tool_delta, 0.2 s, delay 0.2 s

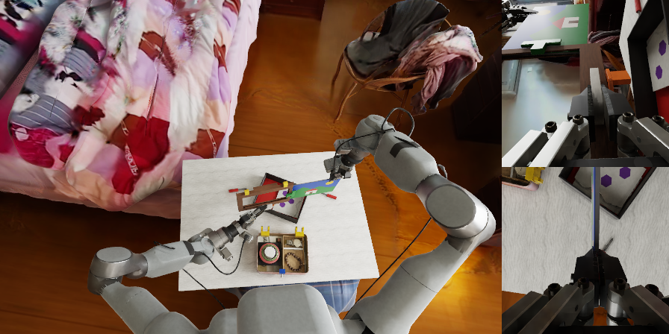R 290 1112 490, -19 98 -6, -20 2 98, 4. L 47 1224 423, 80 1 60, 0 100 -1, 8. Camera 1391, -1 90 44, 100 1 0

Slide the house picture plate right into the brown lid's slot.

R515499497500496499496 L501498501500500500492
